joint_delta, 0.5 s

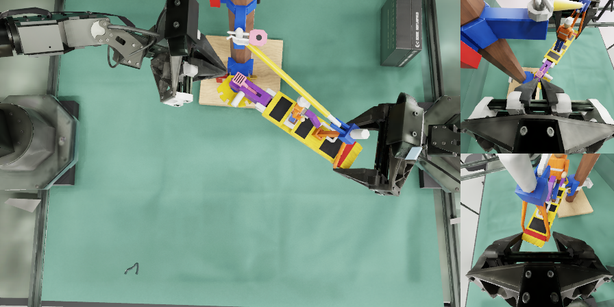R joints 23 -32 67 104 -24 -79, -30 -177 131, 11 78 -62, 98 -20 -8, 74. L joints 20 -8 35 132 -22 -120, 95 44 202, -1 -78 -62, -100 1 0, 2. Camera -154 8 795, 17 3 -98, 1 -100 -3

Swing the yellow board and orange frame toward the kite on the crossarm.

R477488505528523458501 L500501500500500501499
